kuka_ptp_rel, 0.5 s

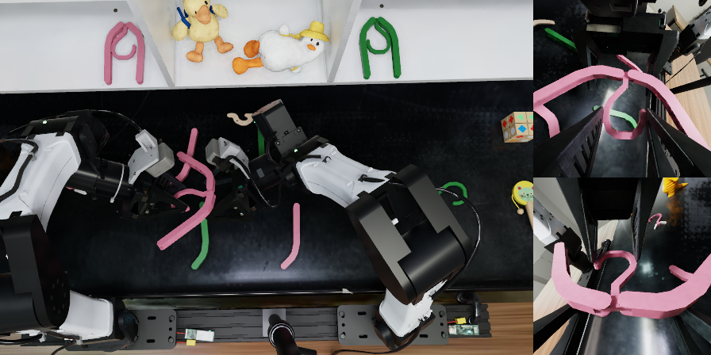R joints 33 110 56 -9 -66 -27, 229 77 92, -33 87 -36, 84 10 -53, 86. L joints 6 98 58 -74 56 80, 227 131 123, -15 -84 -51, -83 -18 54, 46. Camera 67 -9 891, 24 -2 -97, -2 -100 1

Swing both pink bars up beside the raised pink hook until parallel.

R: PTP_REL {A1 0.73, A2 0.46, A3 0.49, A4 0.61, A5 0.31, A6 0.97}
L: PTP_REL {A1 -0.07, A2 0.00, A3 -0.11, A4 0.00, A5 0.17, A6 0.08}
L: GRIP(0.0)
